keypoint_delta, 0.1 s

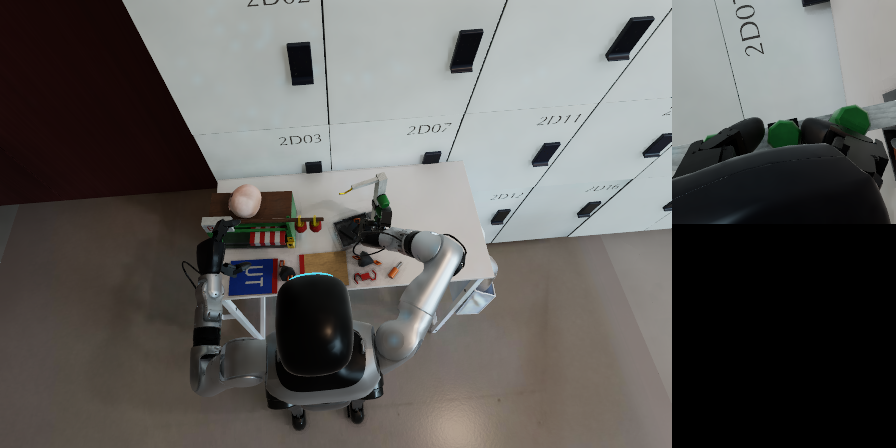R 105 957 527, 13 5 99, -20 98 -2, 30, tips -15 66 127, -16 104 125, -50 44 58. L -257 930 427, 72 48 51, -20 -55 81, 95, tips 19 29 122, 20 140 131, 46 41 54. Camera 1085, -2 89 46, 100 2 0

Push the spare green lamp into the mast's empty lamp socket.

R502501499501492500498510499i500500500 L500500500
